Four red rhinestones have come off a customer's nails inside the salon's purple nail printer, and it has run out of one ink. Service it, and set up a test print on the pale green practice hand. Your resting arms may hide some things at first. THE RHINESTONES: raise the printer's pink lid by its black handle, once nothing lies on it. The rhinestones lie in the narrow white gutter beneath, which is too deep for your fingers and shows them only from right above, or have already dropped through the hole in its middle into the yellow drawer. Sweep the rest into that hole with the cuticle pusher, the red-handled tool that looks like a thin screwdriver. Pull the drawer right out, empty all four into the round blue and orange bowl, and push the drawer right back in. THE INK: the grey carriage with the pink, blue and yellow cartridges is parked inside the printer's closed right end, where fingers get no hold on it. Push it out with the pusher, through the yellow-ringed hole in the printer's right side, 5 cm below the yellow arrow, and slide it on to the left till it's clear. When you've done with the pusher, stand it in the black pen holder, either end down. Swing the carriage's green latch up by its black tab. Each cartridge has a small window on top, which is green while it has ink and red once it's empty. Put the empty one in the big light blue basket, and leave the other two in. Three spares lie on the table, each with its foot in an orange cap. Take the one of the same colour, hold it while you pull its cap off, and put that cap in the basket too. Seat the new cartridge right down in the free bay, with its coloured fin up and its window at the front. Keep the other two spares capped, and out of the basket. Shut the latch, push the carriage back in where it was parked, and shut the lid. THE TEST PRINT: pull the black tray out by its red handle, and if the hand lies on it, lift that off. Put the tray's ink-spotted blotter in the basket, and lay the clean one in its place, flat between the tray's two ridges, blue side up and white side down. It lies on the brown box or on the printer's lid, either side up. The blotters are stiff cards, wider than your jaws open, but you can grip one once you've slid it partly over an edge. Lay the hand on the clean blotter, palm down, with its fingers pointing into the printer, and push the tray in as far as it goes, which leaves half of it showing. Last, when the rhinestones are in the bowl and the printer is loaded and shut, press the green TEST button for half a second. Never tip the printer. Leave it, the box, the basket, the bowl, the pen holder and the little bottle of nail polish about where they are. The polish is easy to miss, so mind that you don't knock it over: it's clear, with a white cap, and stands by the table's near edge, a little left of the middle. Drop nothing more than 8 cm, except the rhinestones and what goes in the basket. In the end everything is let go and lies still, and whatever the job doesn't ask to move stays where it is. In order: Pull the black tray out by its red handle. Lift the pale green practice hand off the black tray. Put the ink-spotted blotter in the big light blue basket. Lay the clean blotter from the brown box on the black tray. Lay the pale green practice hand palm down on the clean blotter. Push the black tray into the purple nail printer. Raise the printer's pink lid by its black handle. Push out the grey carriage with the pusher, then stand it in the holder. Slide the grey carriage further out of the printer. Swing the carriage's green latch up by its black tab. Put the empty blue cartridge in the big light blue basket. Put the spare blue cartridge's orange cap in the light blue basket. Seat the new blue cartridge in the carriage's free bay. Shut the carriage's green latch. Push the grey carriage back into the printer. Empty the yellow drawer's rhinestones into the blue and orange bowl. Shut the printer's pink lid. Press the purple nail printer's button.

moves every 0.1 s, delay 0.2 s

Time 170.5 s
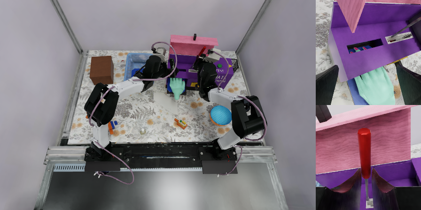C562 R563674426512492599597521490014 L522683416554533577582461459092

R497524505495500504490
R498526505494500502490
R498530506493500500490
R498536506491500498490
R498539506490500497490
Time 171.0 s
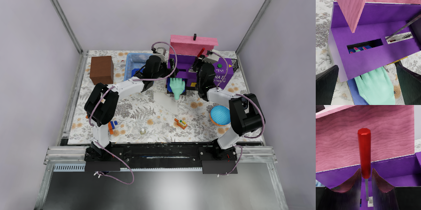C562 R562677427512494599596525490014 L522683416554533577582461459092

R498541505489500496490
R500540504488500490490
R502539502487500485490
R504538501486501479490
R506538501486501475490
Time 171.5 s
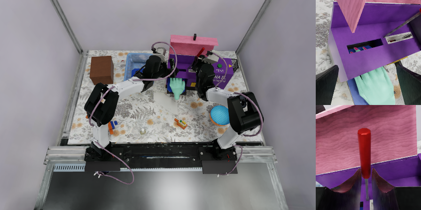C562 R561677428512492599596527491014 L522683416554533577582461459092

R508538501485502472490
R509539501484502470490
R509540501484502471490
R509541500483502472490
R508534499485502478490
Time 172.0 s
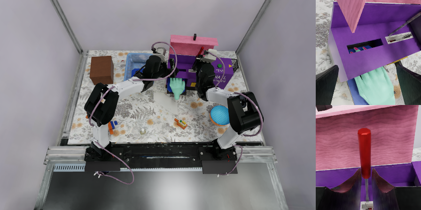C562 R563676428510489599599509491014 L522683416554533577582461459092

R507526498488502483490
R507509494492503489490
R508492490496503492490
R508480487500502496490
R508470486503502498490
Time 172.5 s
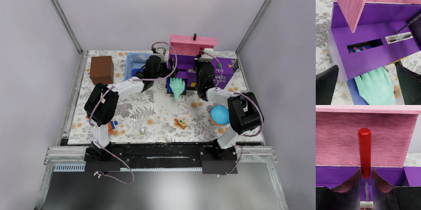C562 R565675427509489599599493490014 L522683416554533577582461459092

R506481490
R504498495498502498490
R503511500495502497490
R502517502494502497490
R502516502494502497490
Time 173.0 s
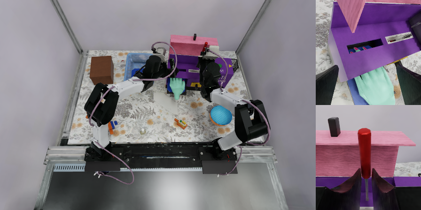C562 R566663423510481598599495489014 L522683416554533577582461459092

R502516502494502497490
R502516502494502497490
R502515502494502497490
R502515502495502497490
R502515502495502497490
R502514502495502497490
R502514502495501497490
R502514502495501497490
R502515502495501497490
R502515502495502497490
R500519503495501503490
R498522503495500508490
R496524504495499511490
R497524504495499509490
R496525504494499510490
R496527505494499511490
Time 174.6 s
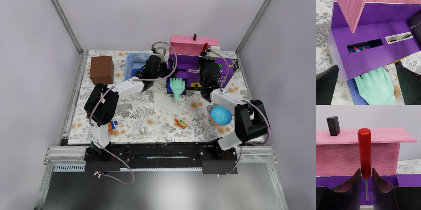C562 R566664423510483598599501490014 L522683416554533577582461459092

R496528505494499512490
R495530506494499512490
R497528505494500508490
R498524504495500505490
R499520503496501502490
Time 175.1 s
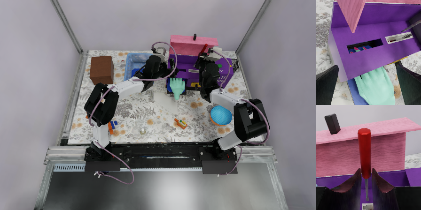C562 R564667424510485598599514492014 L522683416554533577582461459092

R500517503496501501490
R500517503496501500490
R501517503496501500490
R500517503496501500490
R500517503496501500490
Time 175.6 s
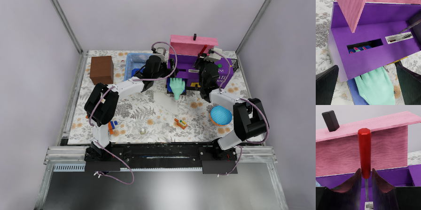C562 R564668424510486599598518492014 L522683416554533577582461459092

R500517503496501499490
R500517503496501499490
R500517503496501499490
R500517503496501499490
R501517503496501499490
R501517503496501499490
R501516503496501499490
R500512502497501500490
R500510502
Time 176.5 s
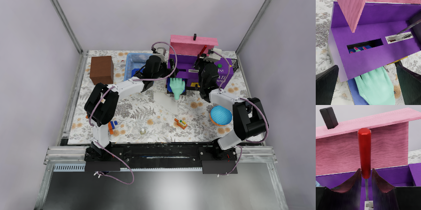C562 R563669424510487599598518492014 L522683416554533577582461459092

R500510502
R501510502
R501511502497501499490
R501511502497501499490
R501511502497501499490
R501510502
R501510502
R500510502
R500509501
R501508501
R501508501
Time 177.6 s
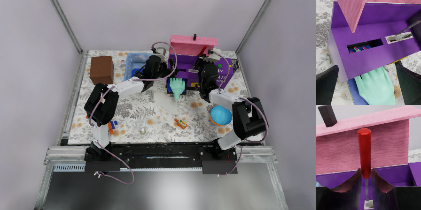C562 R563670424510488599598518492014 L522683416554533577582461459092

R501508501
R501508501
R501508501
R501508501
R500508501
R501508501
R501508501
R501507501
R501506501
R501506501
R500506501
R500506501
R500506501
R501506501
R501506501
R500506501
R500506501
R500512502497501499490
R500517504496501499490
R500517504496501499490
R500517503496500499490
R500513502497500500490
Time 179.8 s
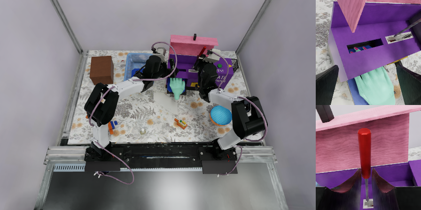C562 R564673425511490599598517491014 L522683416554533577582461459092

R500513502497500500490
R499513503497500500490
R499514503497500500490
R499514503497500500490
R499511502
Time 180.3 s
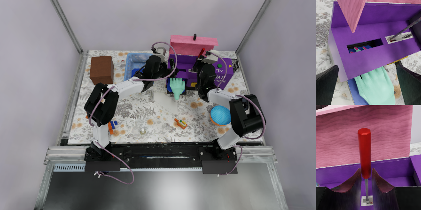C562 R563677426511493599598516490014 L522683416554533577582461459092

R499508501
R499505501
R499504500
R500503500
R500503500
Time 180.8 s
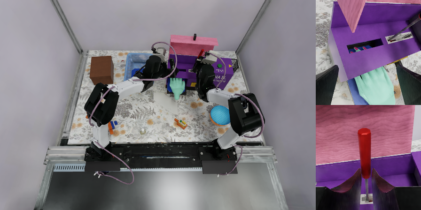C562 R563679426511495599598515490014 L522683416554533577582461459092

R500503500
R500503500
R500503500
R500503501
R500502501
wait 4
